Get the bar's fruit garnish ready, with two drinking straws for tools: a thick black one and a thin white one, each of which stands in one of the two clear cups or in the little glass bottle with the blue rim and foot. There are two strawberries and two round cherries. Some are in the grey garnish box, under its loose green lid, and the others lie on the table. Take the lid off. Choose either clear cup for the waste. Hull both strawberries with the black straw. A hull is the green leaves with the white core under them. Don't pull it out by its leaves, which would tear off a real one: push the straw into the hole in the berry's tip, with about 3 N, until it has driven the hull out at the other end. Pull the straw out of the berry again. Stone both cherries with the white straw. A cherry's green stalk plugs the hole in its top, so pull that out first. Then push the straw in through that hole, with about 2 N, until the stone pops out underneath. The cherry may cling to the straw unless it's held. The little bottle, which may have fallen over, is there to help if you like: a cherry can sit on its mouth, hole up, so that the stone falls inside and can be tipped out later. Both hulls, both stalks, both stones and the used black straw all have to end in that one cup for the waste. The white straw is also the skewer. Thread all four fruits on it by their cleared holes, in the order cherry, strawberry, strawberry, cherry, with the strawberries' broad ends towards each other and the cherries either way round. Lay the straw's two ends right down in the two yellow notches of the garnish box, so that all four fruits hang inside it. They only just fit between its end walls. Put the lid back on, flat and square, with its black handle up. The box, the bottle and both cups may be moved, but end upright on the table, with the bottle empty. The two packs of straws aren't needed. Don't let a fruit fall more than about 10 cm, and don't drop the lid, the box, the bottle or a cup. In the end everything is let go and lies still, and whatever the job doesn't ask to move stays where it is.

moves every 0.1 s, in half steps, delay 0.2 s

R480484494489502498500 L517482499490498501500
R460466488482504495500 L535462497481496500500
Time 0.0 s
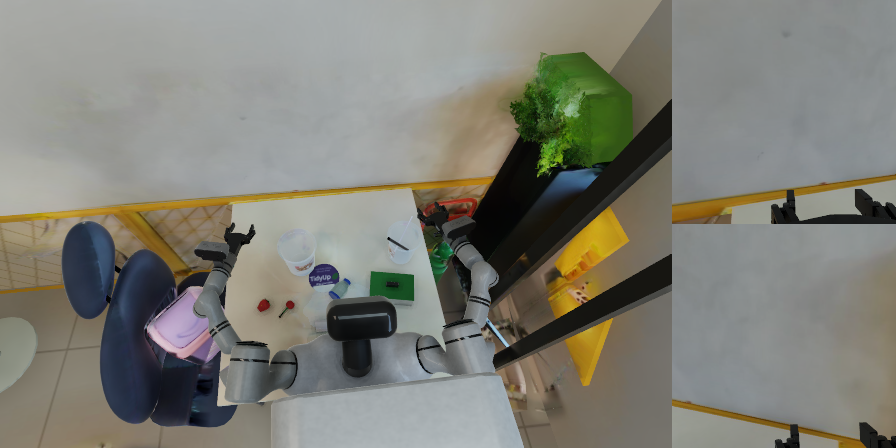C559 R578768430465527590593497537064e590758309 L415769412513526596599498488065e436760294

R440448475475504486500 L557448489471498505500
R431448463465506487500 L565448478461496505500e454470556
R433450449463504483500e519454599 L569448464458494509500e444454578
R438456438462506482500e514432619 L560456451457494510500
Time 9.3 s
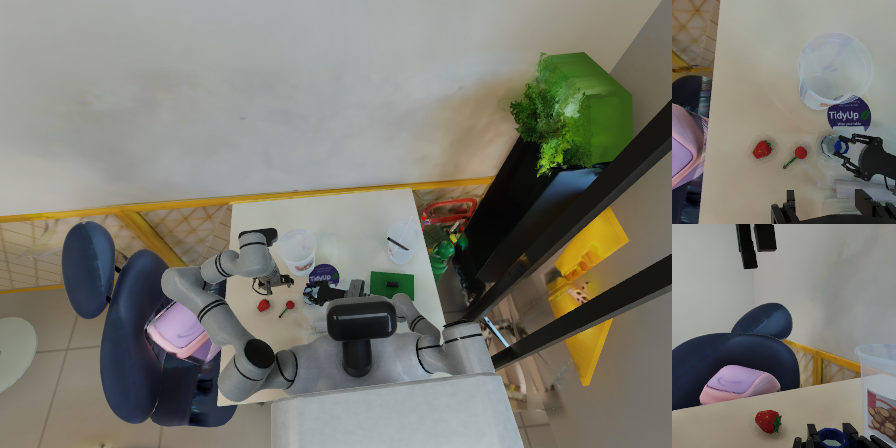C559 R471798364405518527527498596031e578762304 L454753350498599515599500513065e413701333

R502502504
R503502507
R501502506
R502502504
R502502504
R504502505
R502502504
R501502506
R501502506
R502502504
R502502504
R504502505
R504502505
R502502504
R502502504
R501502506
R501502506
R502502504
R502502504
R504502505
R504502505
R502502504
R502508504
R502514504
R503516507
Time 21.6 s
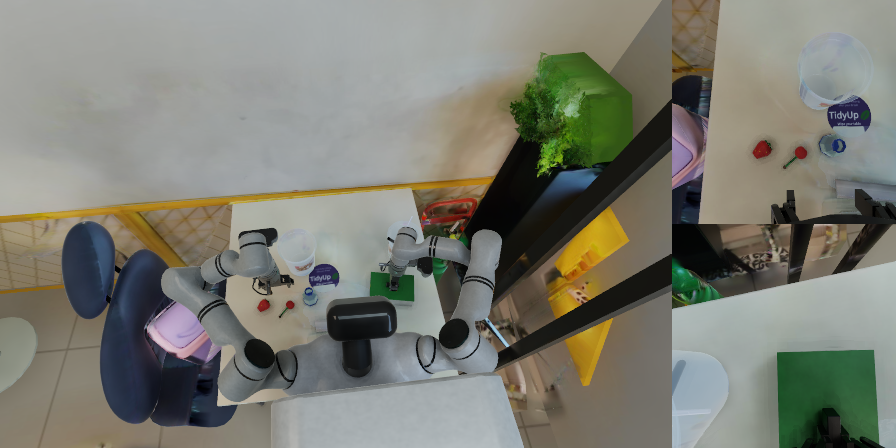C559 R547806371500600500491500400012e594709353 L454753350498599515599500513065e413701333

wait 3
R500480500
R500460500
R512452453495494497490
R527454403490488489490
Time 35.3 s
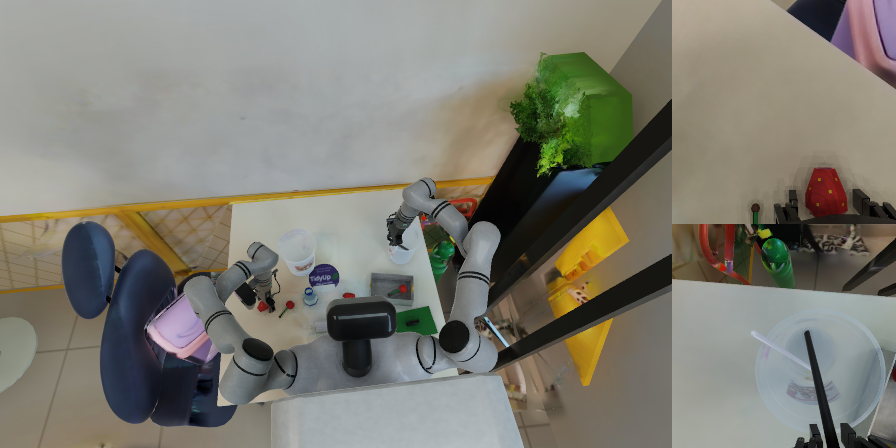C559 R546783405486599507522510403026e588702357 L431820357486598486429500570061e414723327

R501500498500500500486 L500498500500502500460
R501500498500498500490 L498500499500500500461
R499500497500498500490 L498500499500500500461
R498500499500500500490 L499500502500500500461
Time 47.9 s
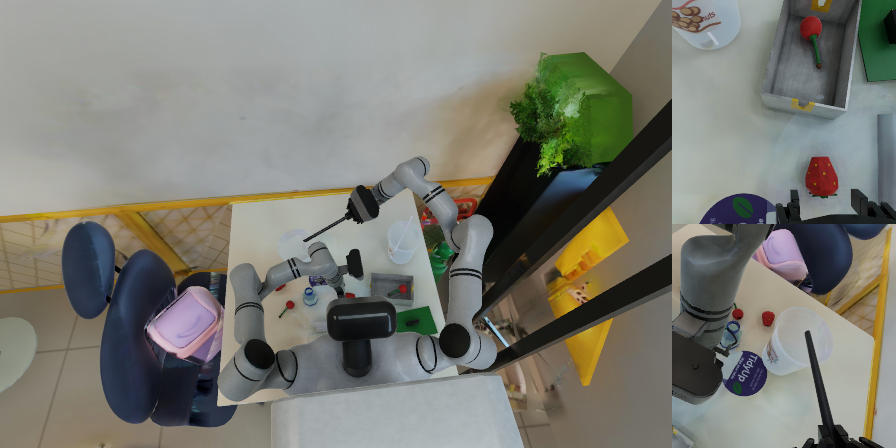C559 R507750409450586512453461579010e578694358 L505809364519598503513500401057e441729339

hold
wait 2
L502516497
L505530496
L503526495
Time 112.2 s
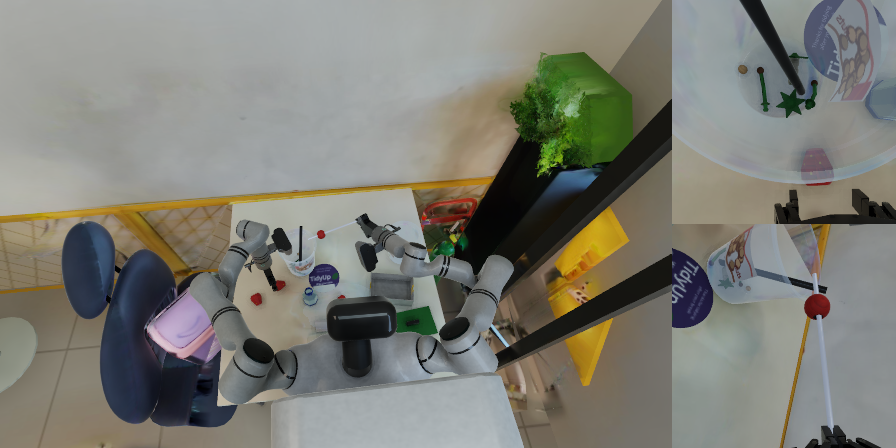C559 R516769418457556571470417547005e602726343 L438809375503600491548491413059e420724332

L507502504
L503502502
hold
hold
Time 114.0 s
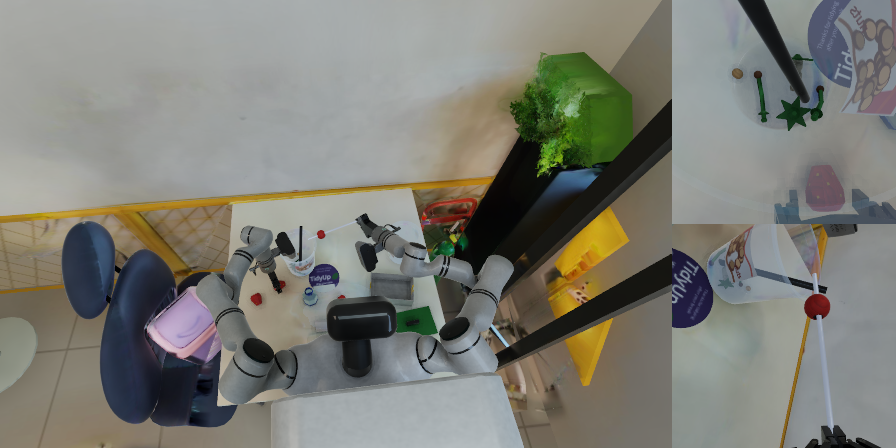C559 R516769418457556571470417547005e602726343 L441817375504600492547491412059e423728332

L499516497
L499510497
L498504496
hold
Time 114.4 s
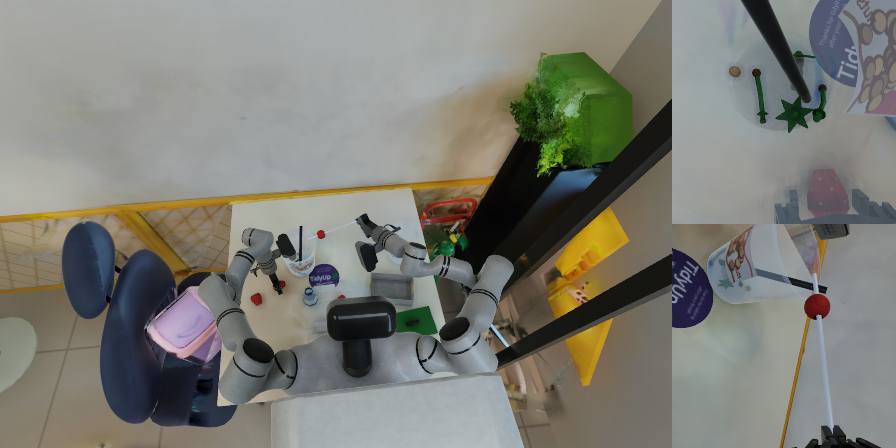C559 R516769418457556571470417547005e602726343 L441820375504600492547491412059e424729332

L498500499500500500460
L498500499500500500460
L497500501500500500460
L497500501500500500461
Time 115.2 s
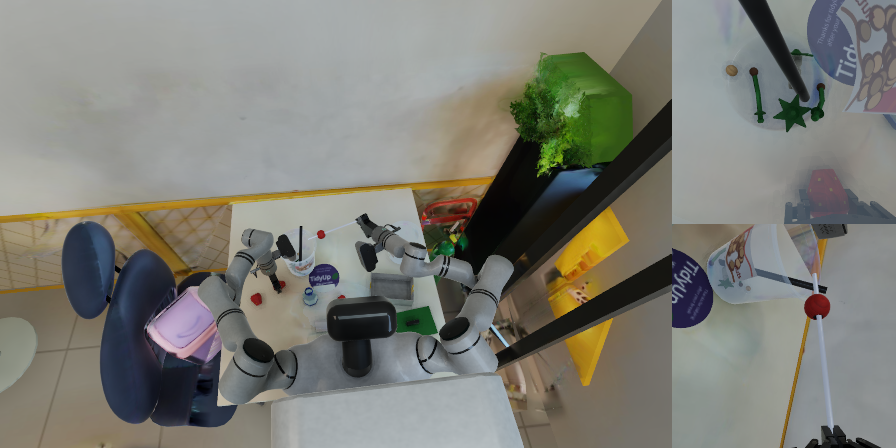C559 R516769418457556571470417547005e602726343 L441820375504600492547491412040e423728331

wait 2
L497480501
L499460502
L501422498507502493490
L501394496516504486490
L491380496521506483490
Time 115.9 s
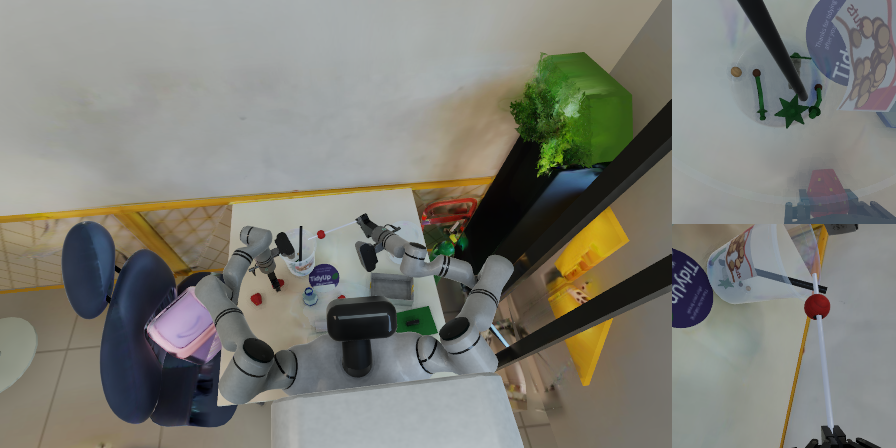C559 R516769418457556571470417547005e602726343 L442811375507600495546492411040e419725329

L493376500522508481490
L504378517523508479490
L514382530525510476490
L538418563526512474490
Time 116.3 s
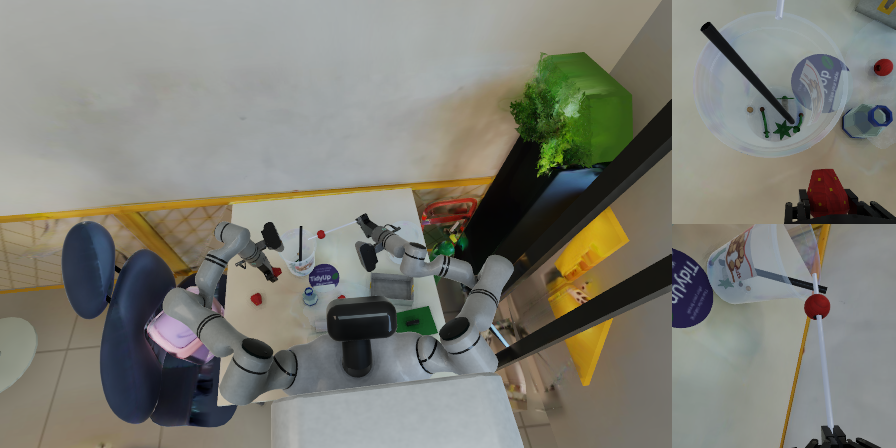C559 R516769418457556571470417547005e602726343 L442785377521597510540501408040e407719322

L556454586524512475490
L578502589516510475490
L591536583510510478490
L575536546503508488490
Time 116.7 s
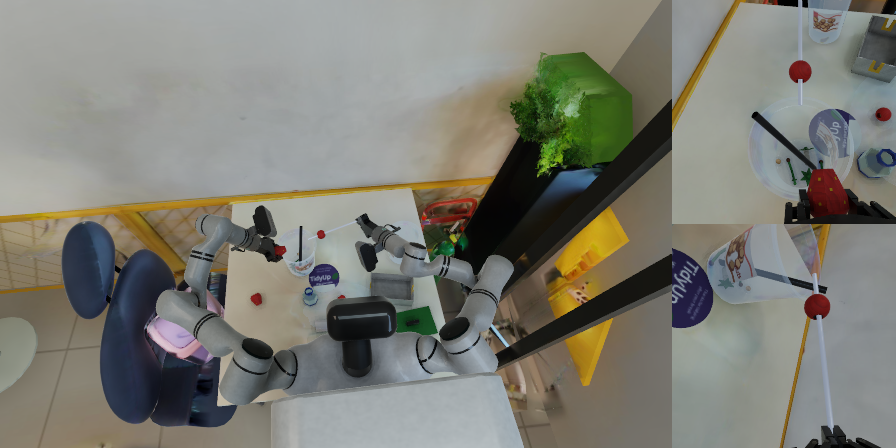C559 R516769418457556571470417547005e602726343 L452774393540588524534510406040e408717324

L560512522501504496490
L529502507
L512500500
hold
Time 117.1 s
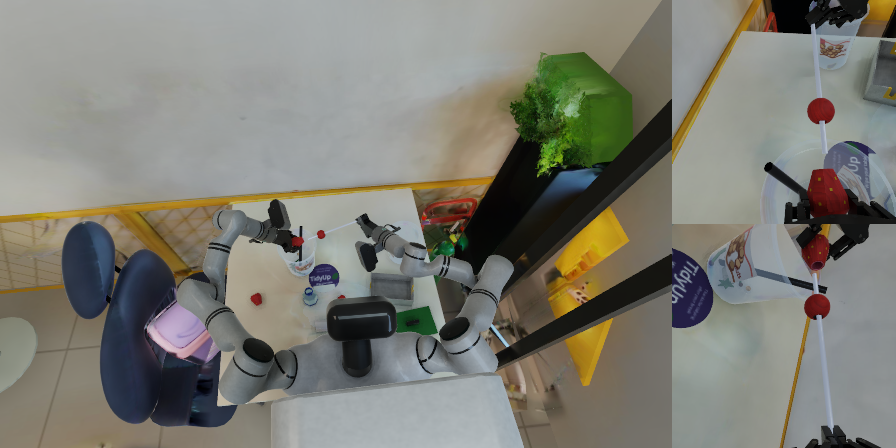C559 R516769418457556571470417547005e602726343 L463779400545586524531510406040e415720330

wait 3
L508504495
L512504493
L508504495
L506502502
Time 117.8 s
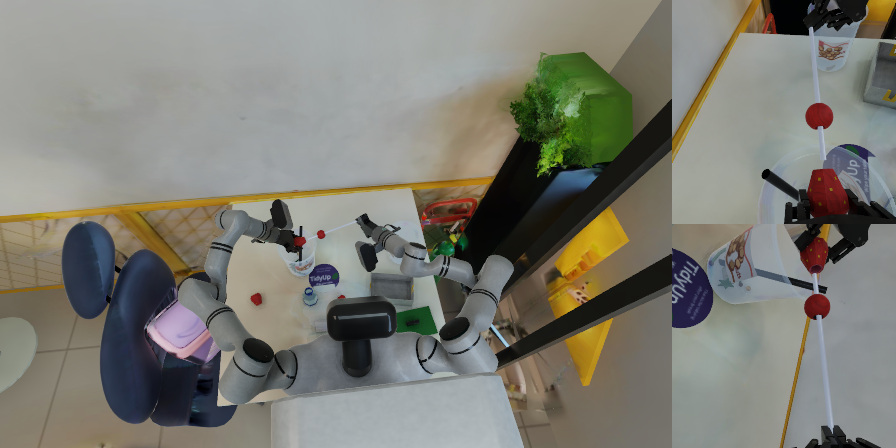C559 R516769418457556571470417547005e602726343 L465780399545586524531510405040e416721330

L509500504
L512498503
L512498503
L512498503
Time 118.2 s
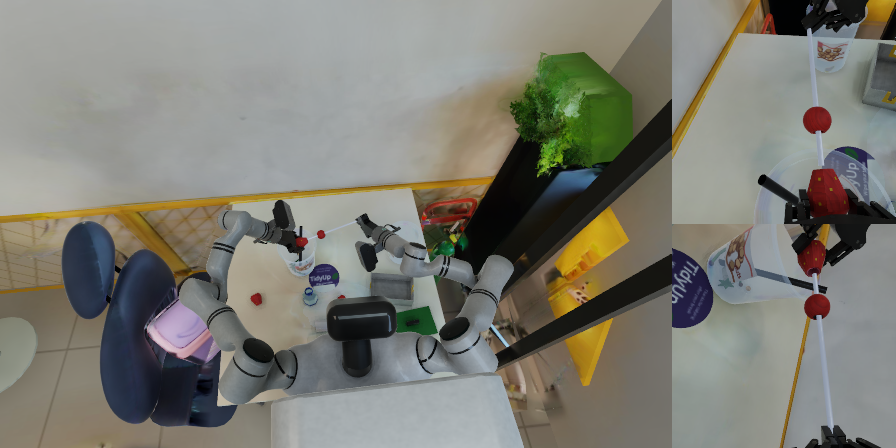C559 R516769418457556571470417547005e602726343 L466780400545586524531510405040e417721331

L511496505
L511496505
L514498504
L514498504
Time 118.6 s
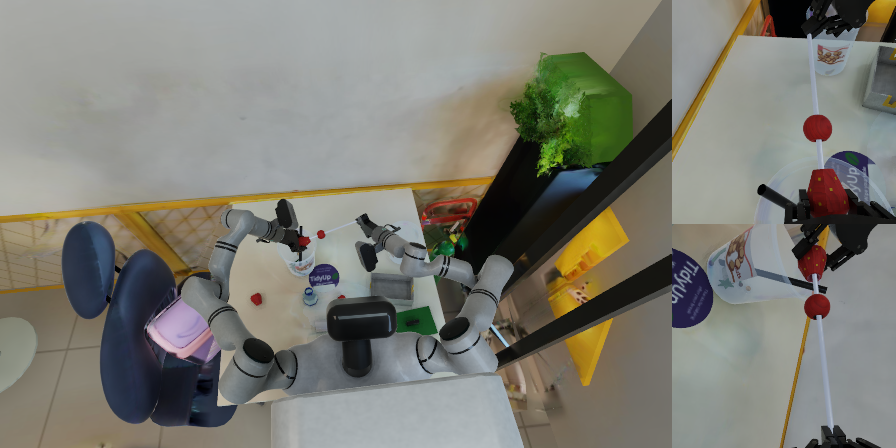C559 R516769418457556571470417547005e602726343 L468779401545586524531510405040e418721332

L514498504
L513496506
L509498504
L511498505
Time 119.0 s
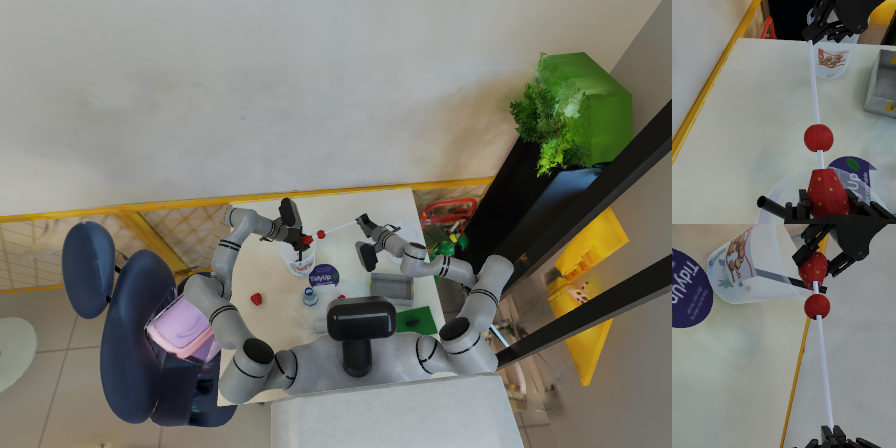C559 R516769418457556571470417547005e602726343 L471779401545586524531510405040e419720333

L514498504
L512496503
L511498505
L513498506
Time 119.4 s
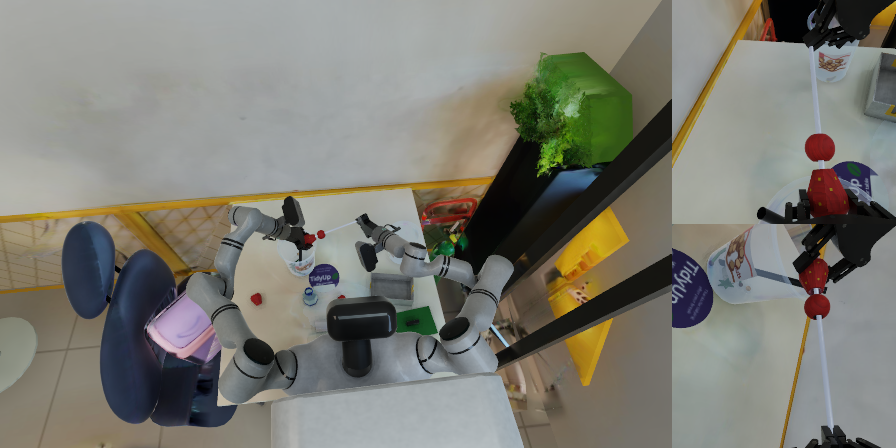C559 R516769418457556571470417547005e602726343 L473778402545586524531510405040e421720334

L512496503
L512496503
L514498504
L512498503
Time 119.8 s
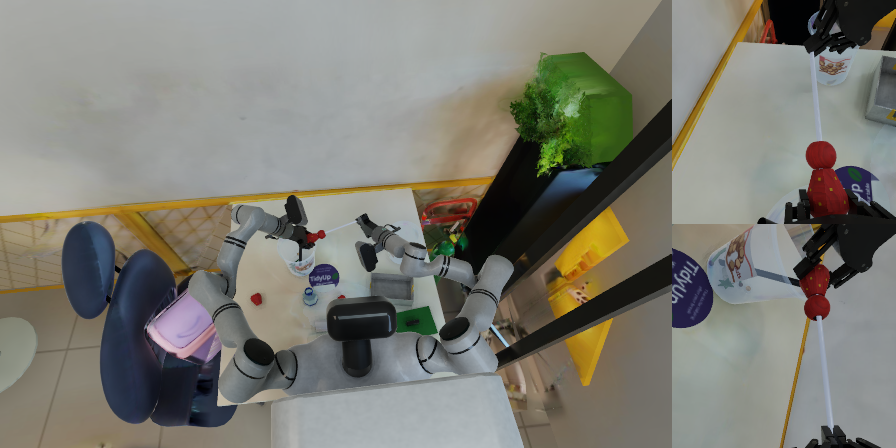C559 R516769418457556571470417547005e602726343 L475778403545586524531510405040e422720335

L509498504
L513496506
L512496503
L512496503
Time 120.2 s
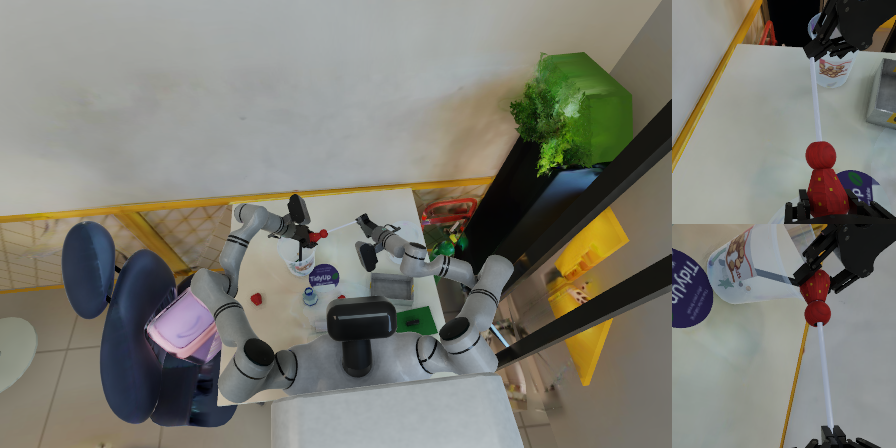C559 R516769418457556571470417547005e602726343 L478777404545586524531510405040e423719336

L514498504
L514498504
L512498503
L514498504
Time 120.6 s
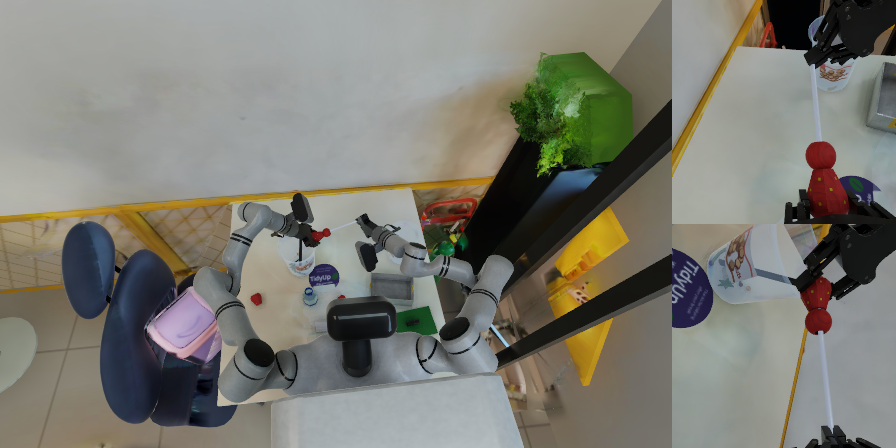C559 R516769418457556571470417547005e602726343 L480777404545586524531510405040e425719337

L511496505
L512496503
L514498504
L512498503
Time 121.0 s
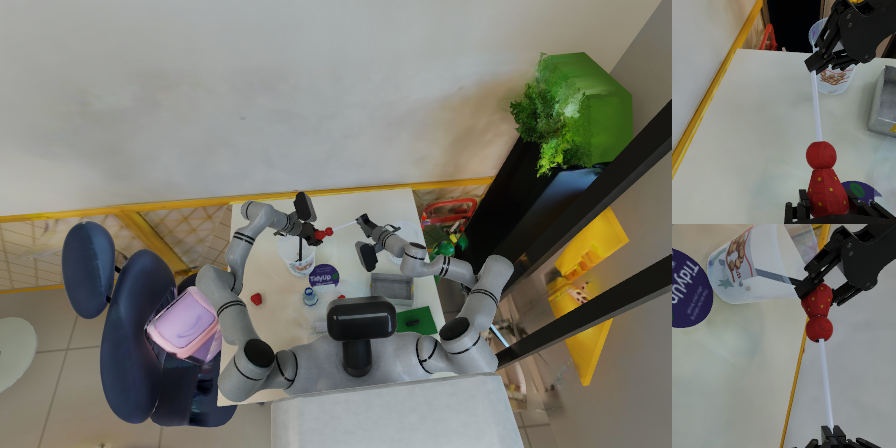C559 R516769418457556571470417547005e602726343 L482776405545586524531510405040e426719338

L512496503
L514496504
L512498503
L512498503
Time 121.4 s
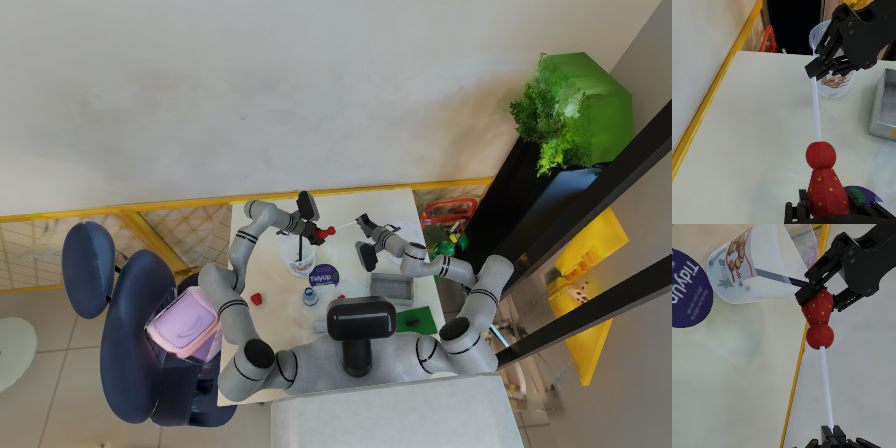C559 R516769418457556571470417547005e602726343 L484776406545586524531510405040e428718339

L514498504
L512496503
L506498502
hold
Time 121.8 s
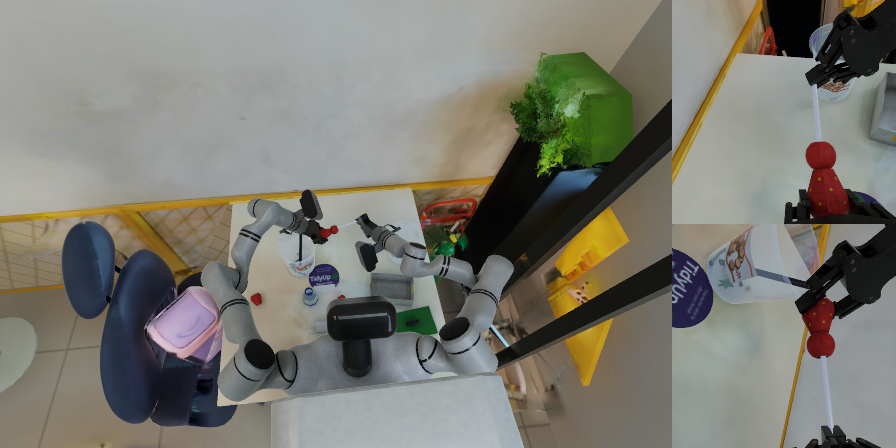C559 R516769418457556571470417547005e602726343 L487776406545586524531510405040e429718340

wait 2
L502500501500500500521
L502500501500500500521
L500500500500500500518
hold
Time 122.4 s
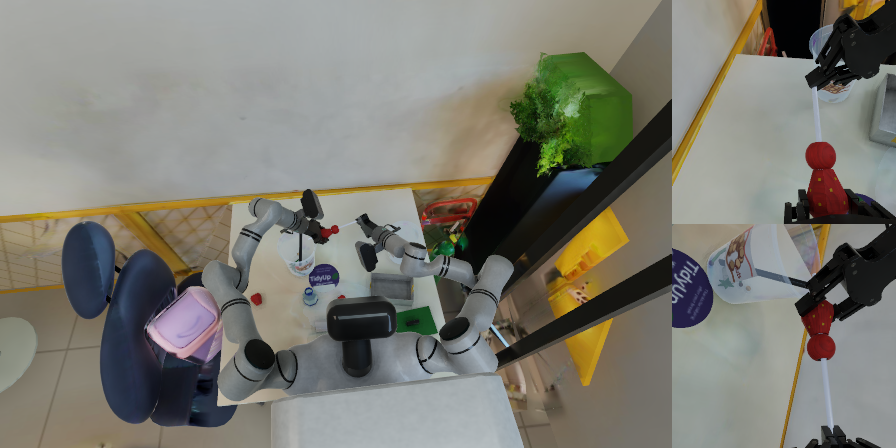C559 R516769418457556571470417547005e602726343 L487776406545586524531510405056e430717340

hold
hold
hold
L491484496
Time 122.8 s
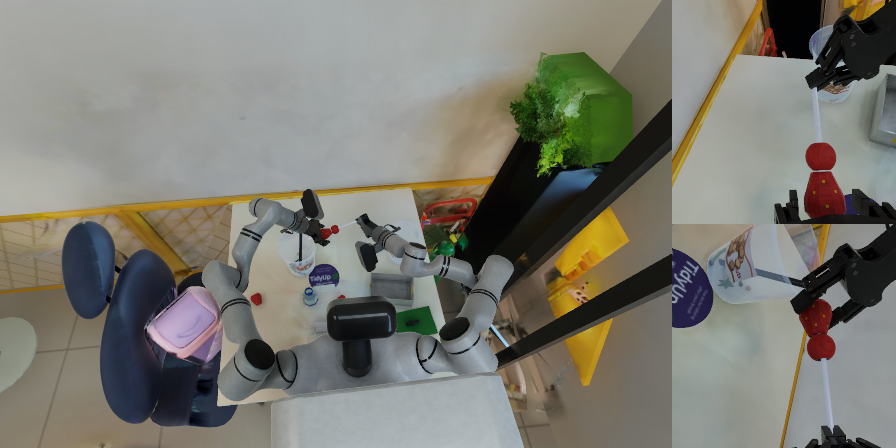C559 R516769418457556571470417547005e602726343 L487776406545586524531510405060e429717340

L482466491
L468446484497486498500
L456436476491474499500
L435462460486454503500
L423488445482438502500
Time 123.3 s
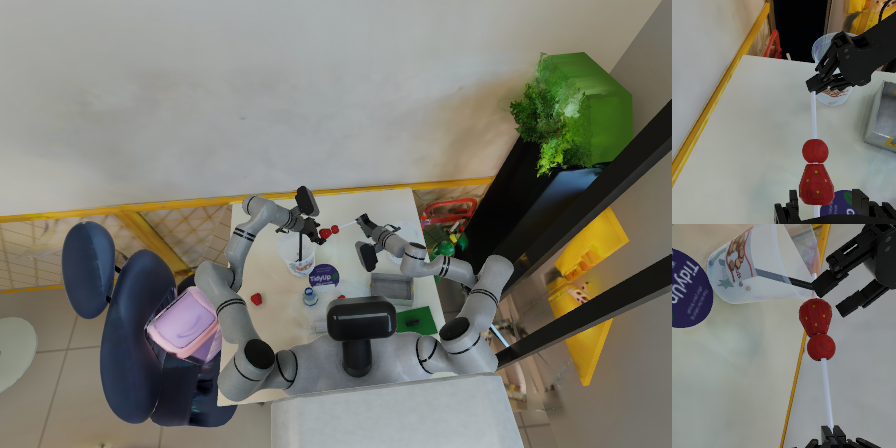C559 R516769418457556571470417547005e602726343 L481766403544586525541506409060e423715337

L411524435483438504500
L409542431488442504500
L409558427490446505500
L412564431491448503500
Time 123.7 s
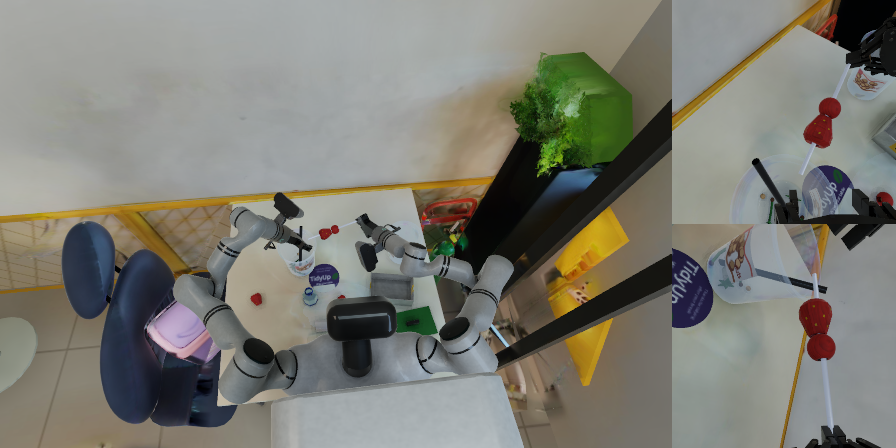C559 R516769418457556571470417547005e602726343 L466768390530590531577497437060e412717327

L416570431493450503500
L418572432495450504500
L422576433497450505500e489560414
L423578435498448503500e498562411
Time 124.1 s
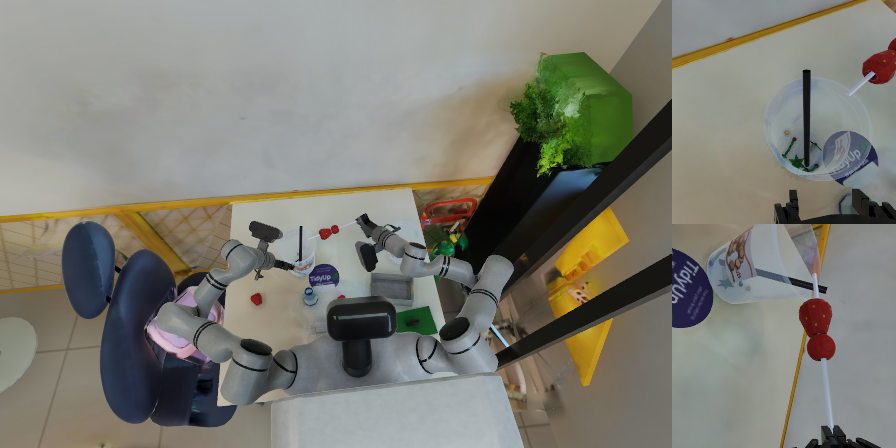C559 R516769418457556571470417547005e602726343 L448782376514592536596496471060e404727311

L427582436501444503500
L428580442504440505500
L440574454510436507500
L448568466515432507500
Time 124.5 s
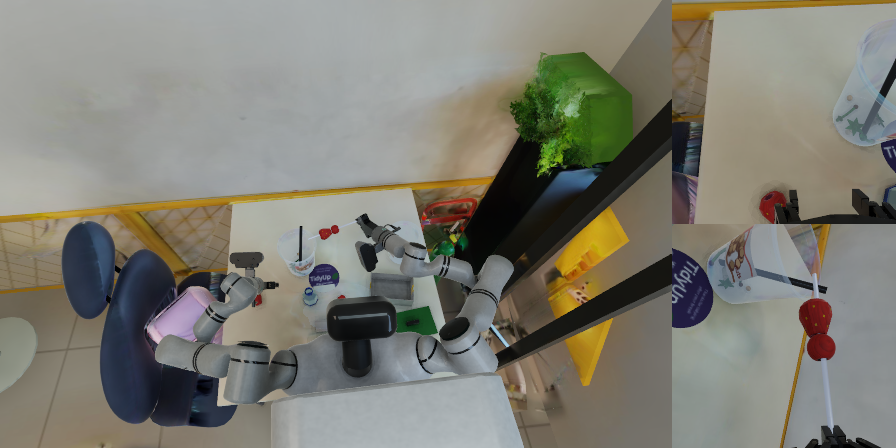C559 R516769418457556571470417547005e602726343 L432798363495592539599499513060e406739294

L473552487512454503500
L486540503508474503500
L496520507504488501500
L502506501
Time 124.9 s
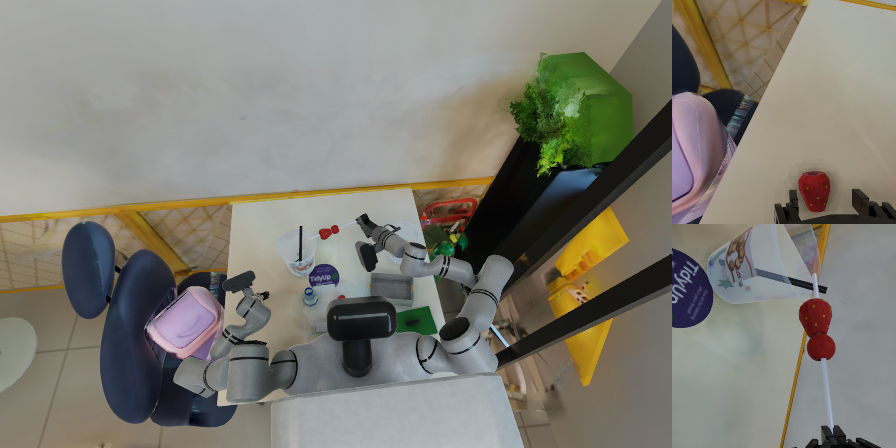C559 R516769418457556571470417547005e602726343 L424809360477588542588501548060e414748284

hold
hold
L496514507
L492526512500498500500
L496520507
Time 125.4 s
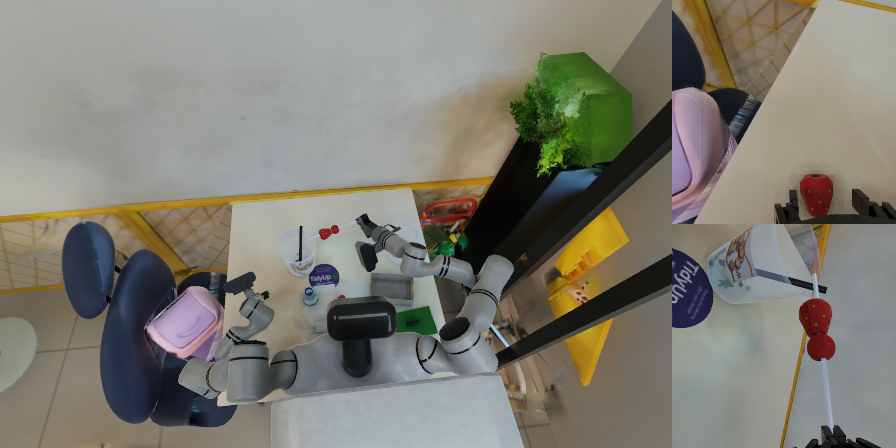C559 R516769418457556571470417547005e602726343 L424811361477588542587500549060e415750284

L498516506e487490508
L496518507e483486511
L492514509500500500500
L496512507
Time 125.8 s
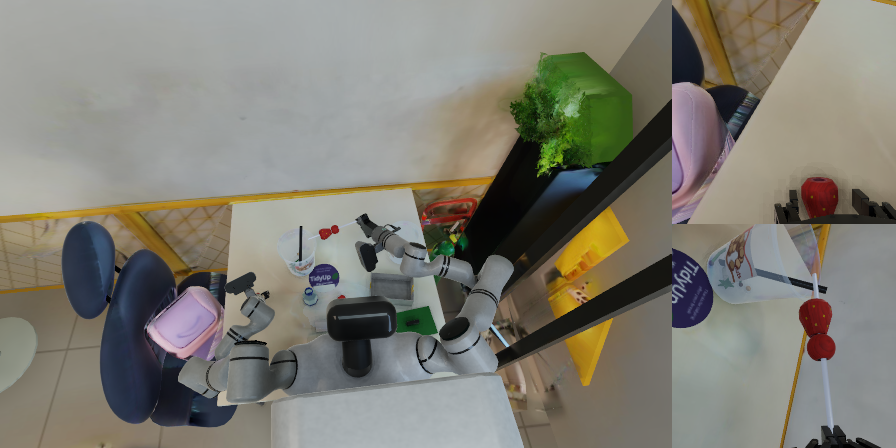C559 R516769418457556571470417547005e602726343 L423816362476588542587500549060e415749284

L497508505
L498510506502498501500e489490514
L498512506e486488517
L493508507
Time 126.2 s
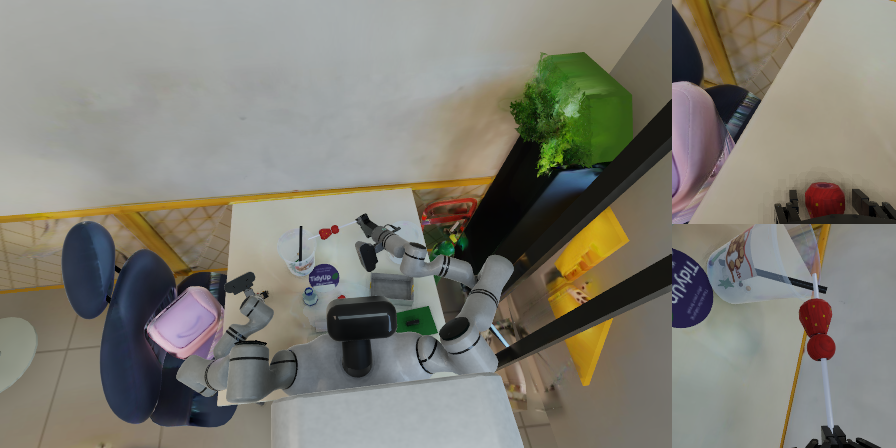C559 R516769418457556571470417547005e602726343 L423818363476588541586499551060e414748285

L495504504
hold
L499500502500500500460
L499500502500500500460
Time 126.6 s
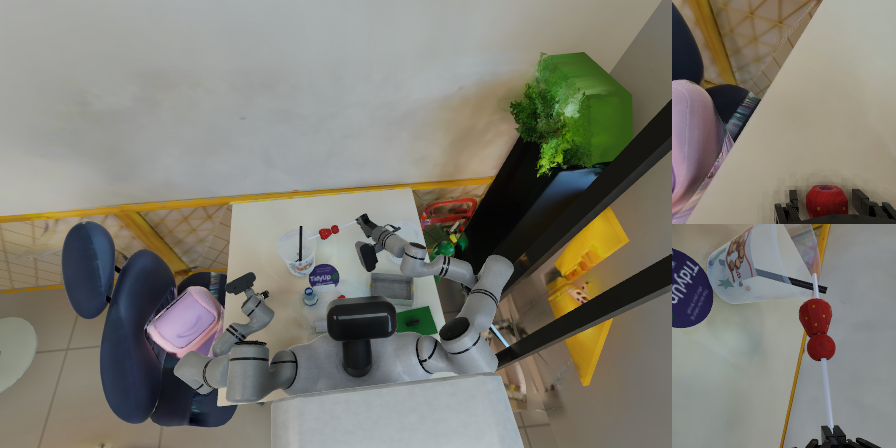C559 R516769418457556571470417547005e602726343 L422820364476588542586500551060e412747286

L499498502500500500460
L499498502500500500461
L499498502500500500461
L500500500499500502461
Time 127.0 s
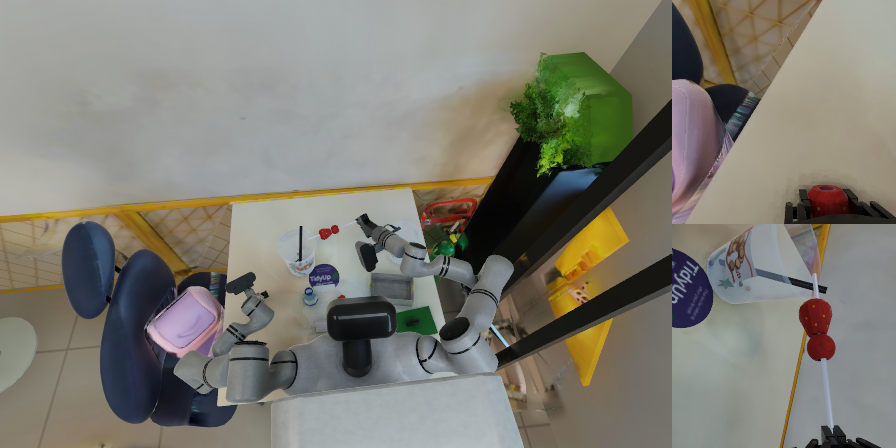C559 R516769418457556571470417547005e602726343 L422820364476588542586499551040e412747287

hold
hold
hold
hold
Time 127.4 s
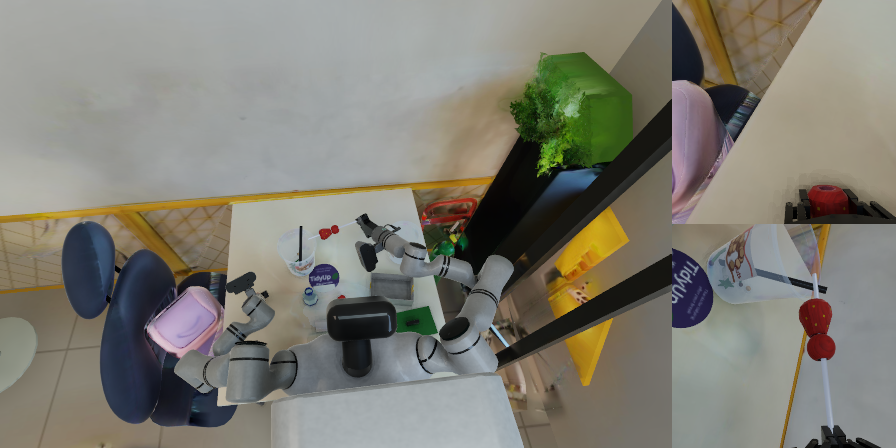C559 R516769418457556571470417547005e602726343 L422819364476588541586500551040e412747287

L500480500
L500460500
L506430509496522502490
L511414512490544505490
L522400529490556508490
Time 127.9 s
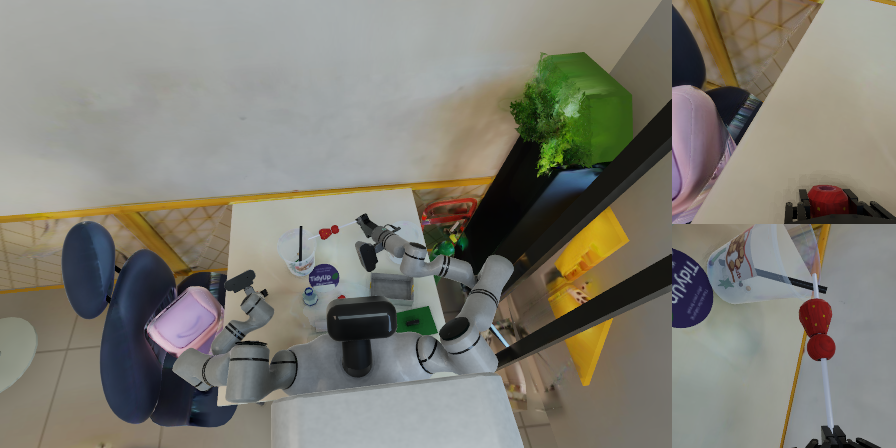C559 R516769418457556571470417547005e602726343 L423812364478589541590502544040e409743291

L534396536489560510490
L546396547492560509490
L552398553492560509490
L556408560492562509490
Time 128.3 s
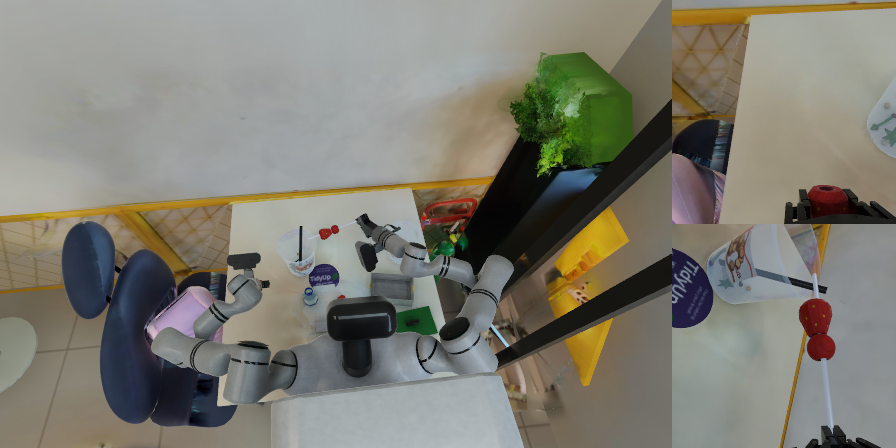C559 R516769418457556571470417547005e602726343 L431792371491591540600509502040e402728303

L562414569495562508490
L569432571496564507490
L574446574497568505490
L576474571499570504490
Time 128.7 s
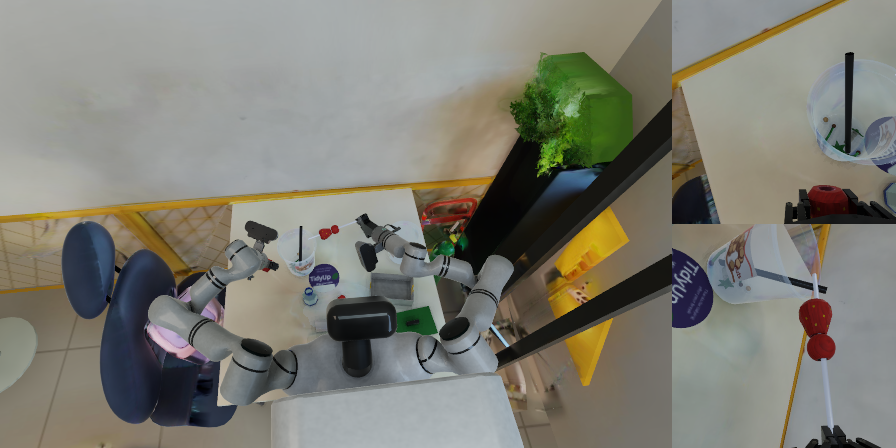C559 R516769418457556571470417547005e602726343 L443775384503593535588515454040e404715320

L578496567501574503490
L578526553503574502490
L578540546507572500490
L563532524503542499490
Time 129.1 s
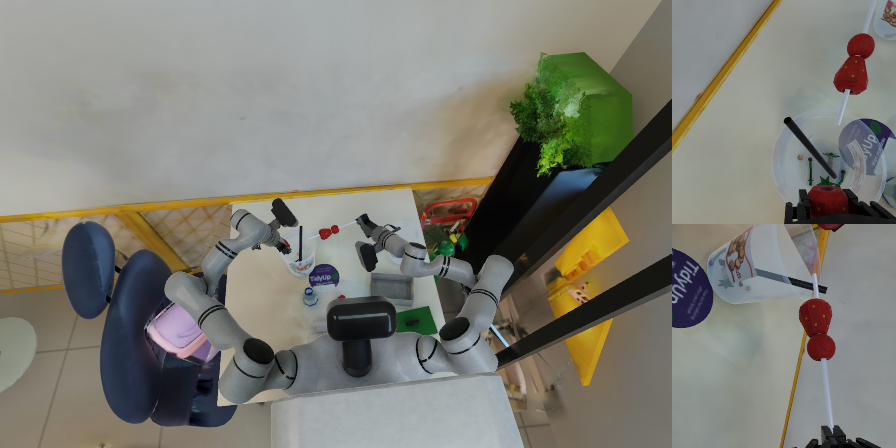C559 R516769418457556571470417547005e602726343 L458774398517594531549519415040e413711331

L550512515499510497490
L528502509
L508500503
hold
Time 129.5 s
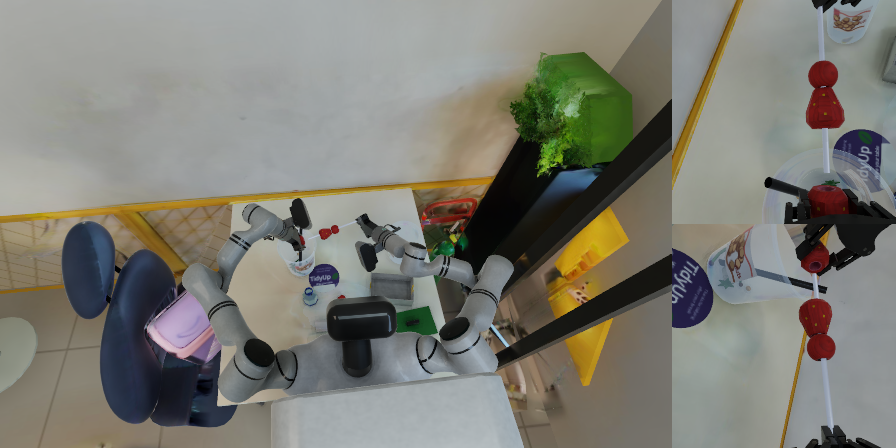C559 R516769418457556571470417547005e602726343 L467779401523593527532519407040e419713336

hold
L504500501
L508500498
L512500500
L512498503
L512498503
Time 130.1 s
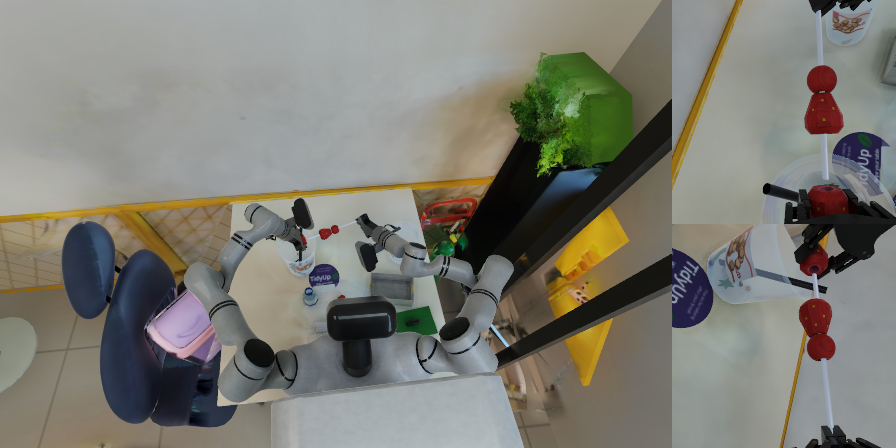C559 R516769418457556571470417547005e602726343 L468779401523593527532519407040e420713336

L512498503
L512498503
L512498503
L512498503
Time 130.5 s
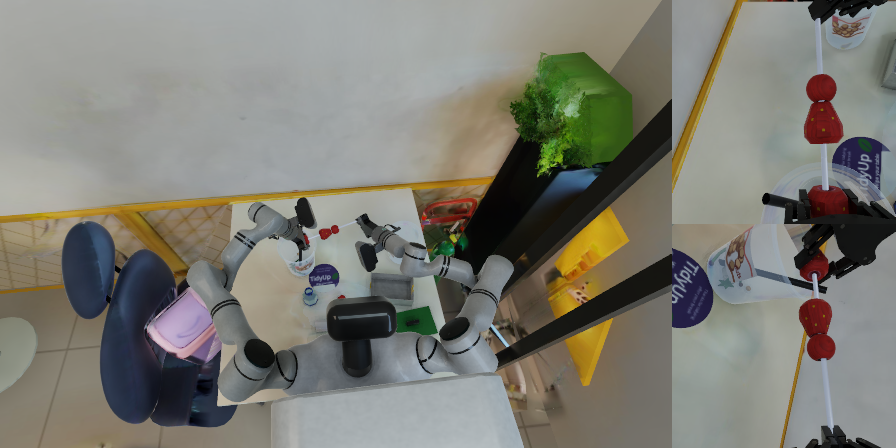C559 R516769418457556571470417547005e602726343 L471778402523593528532519407040e422713337

L512498503
L512498503
L512498503
L514498504
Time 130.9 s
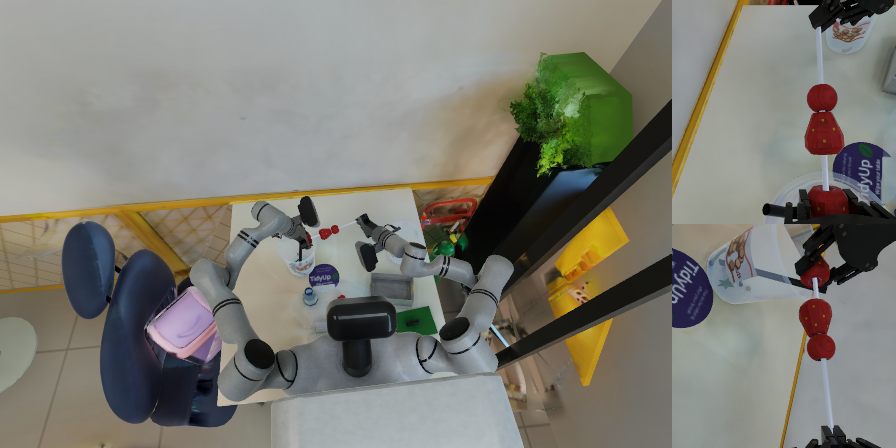C559 R516769418457556571470417547005e602726343 L473778403523593528532519407040e424712338

L512498503
L512498503
L512498503
L511498502
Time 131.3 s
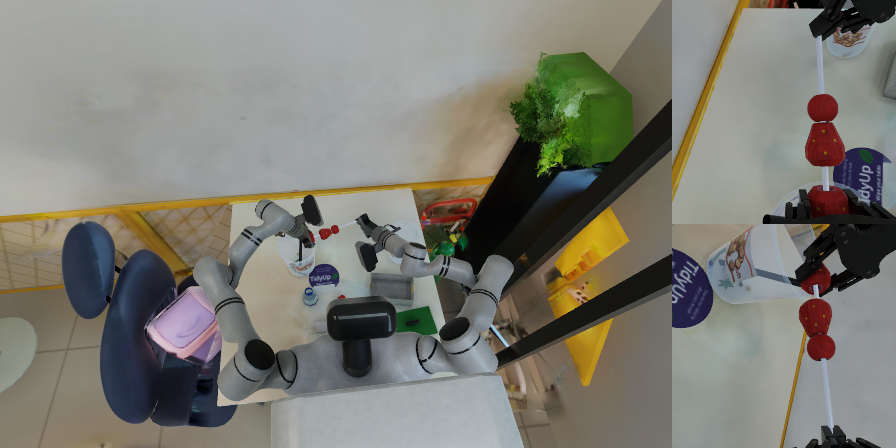C559 R516769418457556571470417547005e602726343 L475777404523593528532519407040e426712340

L511498502
L512498503
L512498503
L512498503
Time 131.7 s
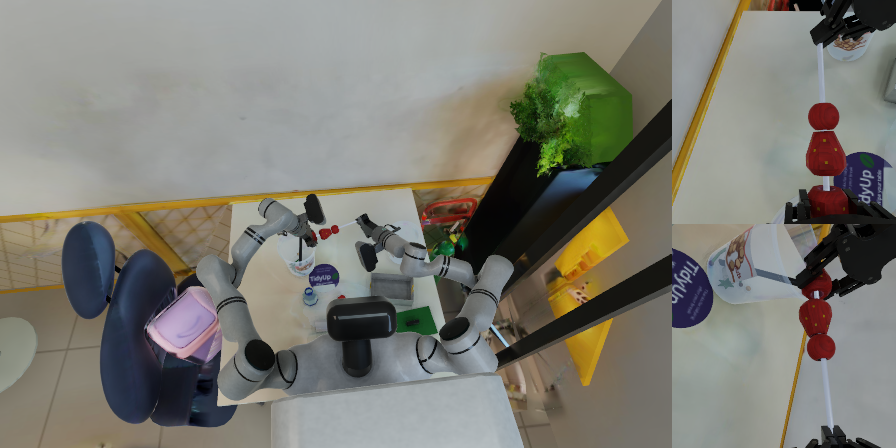C559 R516769418457556571470417547005e602726343 L478777405523593528532519407040e428711341

L512498503
L512498500
L512498503
L514498504
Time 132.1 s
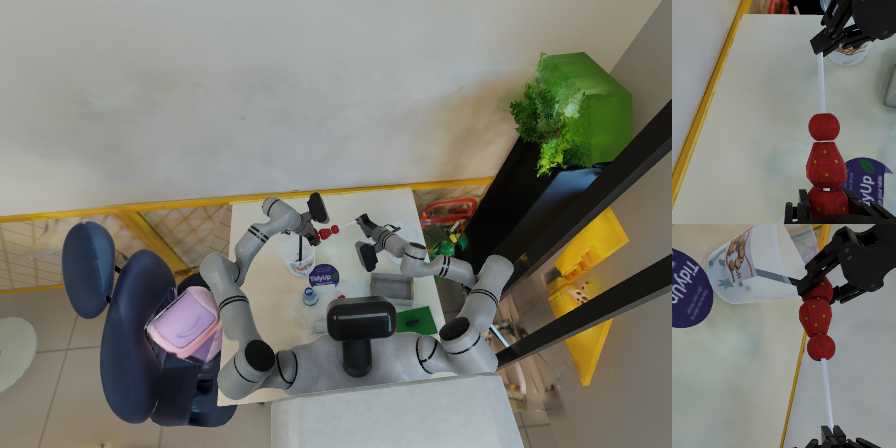C559 R516769418457556571470417547005e602726343 L480776405524593528532519407040e430711342

L512498503
L513498502
L514498504
L513498502
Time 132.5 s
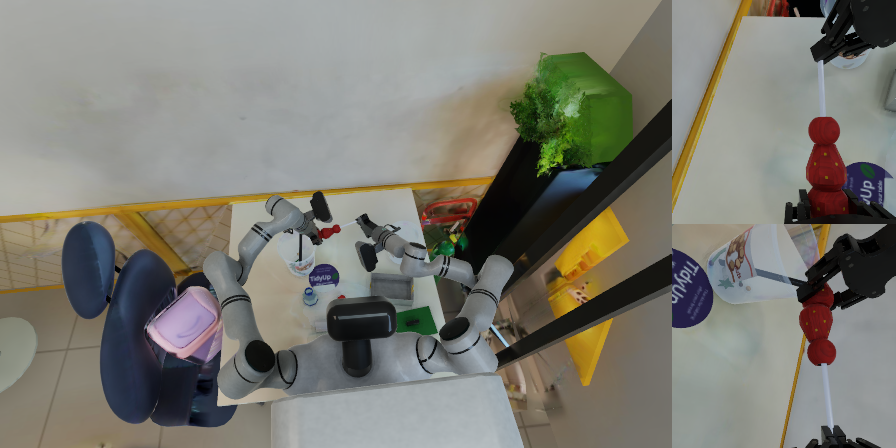C559 R516769418457556571470417547005e602726343 L482776406523593528532519407040e432711343

L512498503
L514496504
L515496503
L515498503
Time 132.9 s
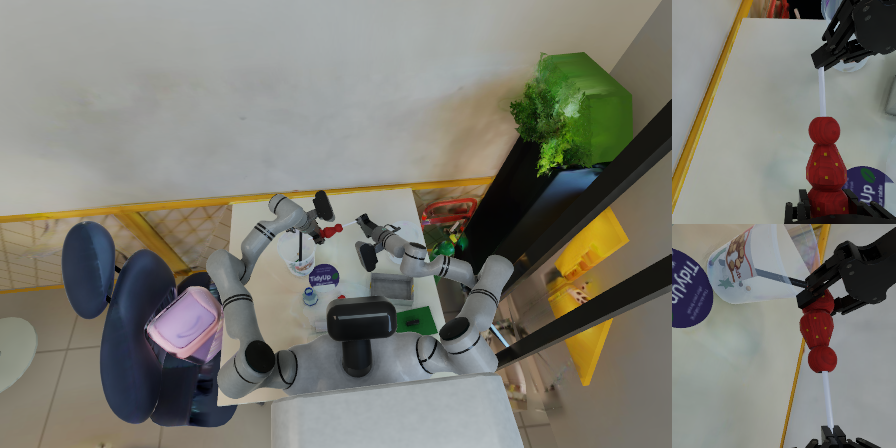C559 R516769418457556571470417547005e602726343 L484776407523593527532519407040e434710343

L516498505
L514496504
L514496504
L514498504
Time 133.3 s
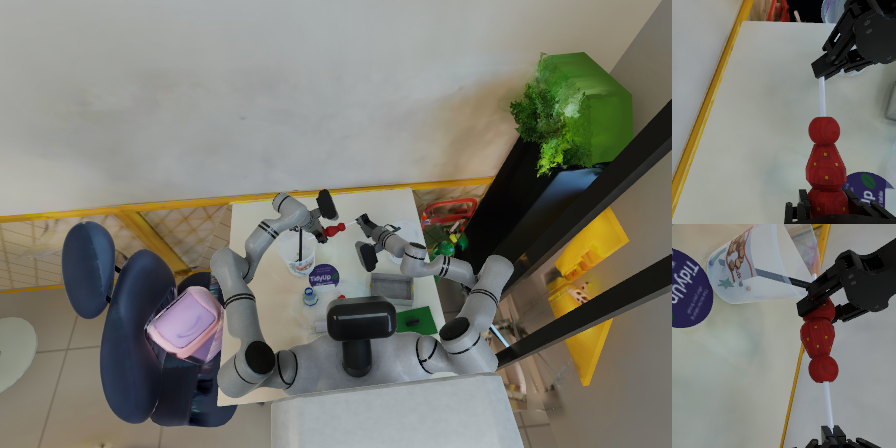C559 R516769418457556571470417547005e602726343 L487775407523593527532519407040e436709344

L514498504
L509498501
L504498501
hold
